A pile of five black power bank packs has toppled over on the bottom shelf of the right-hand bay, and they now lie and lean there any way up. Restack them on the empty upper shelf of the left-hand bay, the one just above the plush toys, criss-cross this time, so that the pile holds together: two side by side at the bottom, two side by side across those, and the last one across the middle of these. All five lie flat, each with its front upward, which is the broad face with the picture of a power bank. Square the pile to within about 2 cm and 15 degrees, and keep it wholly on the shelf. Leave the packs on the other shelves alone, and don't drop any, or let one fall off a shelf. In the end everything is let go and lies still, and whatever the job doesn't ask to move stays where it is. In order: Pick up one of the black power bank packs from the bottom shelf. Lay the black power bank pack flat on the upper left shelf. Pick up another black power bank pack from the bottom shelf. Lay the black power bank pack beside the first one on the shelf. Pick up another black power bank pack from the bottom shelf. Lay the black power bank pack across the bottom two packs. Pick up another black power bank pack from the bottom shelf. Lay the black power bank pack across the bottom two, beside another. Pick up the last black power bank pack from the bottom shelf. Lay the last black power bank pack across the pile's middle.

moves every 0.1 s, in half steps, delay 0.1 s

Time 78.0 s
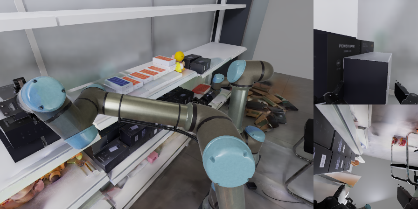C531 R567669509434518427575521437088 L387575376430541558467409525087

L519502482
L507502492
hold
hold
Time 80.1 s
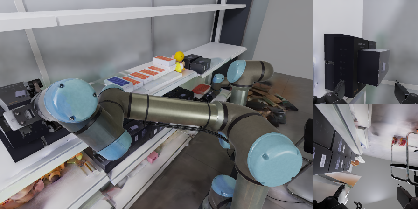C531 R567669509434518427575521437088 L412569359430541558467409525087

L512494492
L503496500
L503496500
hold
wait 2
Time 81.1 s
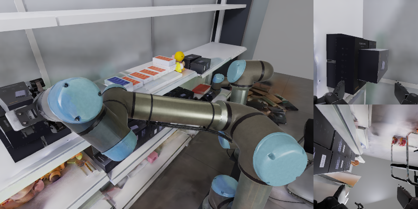C531 R567669509434518427575521437088 L413568358430541558467409525087

hold
hold
hold
hold
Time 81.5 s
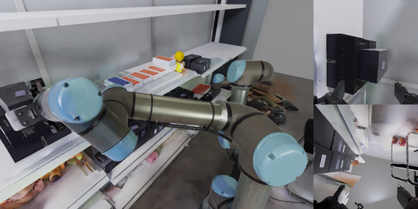C531 R567669509434518427575521437088 L413568358430541558467409525087

hold
hold
hold
hold
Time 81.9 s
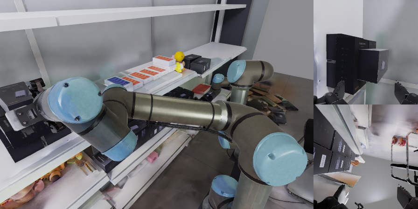C531 R567669509434518427575521437088 L413568358430541558467409525087

done
